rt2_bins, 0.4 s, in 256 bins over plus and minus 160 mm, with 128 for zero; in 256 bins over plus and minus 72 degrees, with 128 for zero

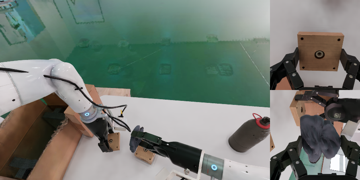R 411 140 176, 22 95 -22, 4 22 97, 73. L 405 269 81, -3 -9 -100, -95 -30 5, 79. Camera 215 31 712, 61 24 -75, 24 -96 -12

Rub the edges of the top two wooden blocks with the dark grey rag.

0 128 129 128 128 129 128 167 131 134 94 134 126 152 153
